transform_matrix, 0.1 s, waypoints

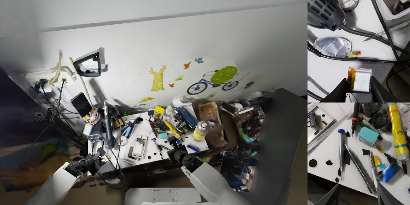R 374 -48 124, 51 30 -81, 50 -87 -1, 50. L 320 364 74, 33 -33 -88, -71 -71 0, 32. Base. Camera 161 59 1023, 51 0 -86, -1 -100 0
right matrix: 0.701 0.498 0.510 0.374 0.399 -0.867 0.298 -0.048 0.591 -0.005 -0.807 0.124; gripper: 0.050
left matrix: 0.621 -0.709 0.334 0.320 -0.627 -0.705 -0.331 0.364 0.470 -0.004 -0.883 0.074; gripper: 0.032
base: 0.000 0.000 0.000

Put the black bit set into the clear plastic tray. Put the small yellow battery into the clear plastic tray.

right matrix: 0.698 0.502 0.511 0.374 0.400 -0.865 0.304 -0.048 0.594 -0.007 -0.804 0.124; gripper: 0.051
left matrix: 0.620 -0.710 0.335 0.319 -0.628 -0.705 -0.330 0.301 0.471 -0.006 -0.882 0.077; gripper: 0.018
